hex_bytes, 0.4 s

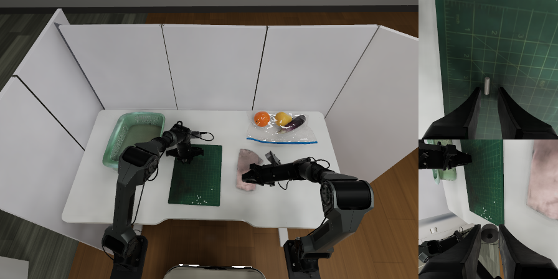R 128 873 383, -79 60 12, 59 80 -10, 21. L -126 978 518, -1 100 -2, 100 1 2, 20. Camera 993, -2 84 54, 100 2 0

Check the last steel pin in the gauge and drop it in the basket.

800800800800800800FFF7FE8117F37FA80A7FEDE6
